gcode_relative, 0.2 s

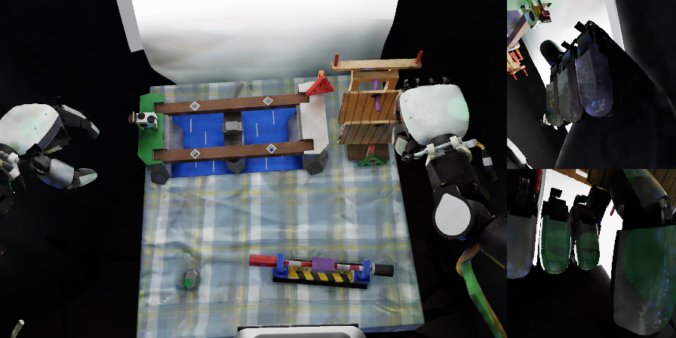R 539 -197 140, 33 63 -71, -94 10 -34, 0, tips 51 84 60, 57 59 70, 29 84 -6, 46 77 -14, 60 74 -27. L 488 322 167, 6 -75 -66, 100 1 8, 56, tips 22 -112 81, 27 -33 87, 19 -76 9, 36 -75 -1, 51 -74 -12. Camera 165 -7 924, 36 6 -93, 1 -100 -6

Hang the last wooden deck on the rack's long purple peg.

T1 G91 G1 X6.6 Y1.2 Z-4.3 A-0.2 B0.5 C0.3 S0.0
T2 G91 G1 X0.0 Y0.0 Z0.0 A0.0 B0.0 C0.0 S60.4
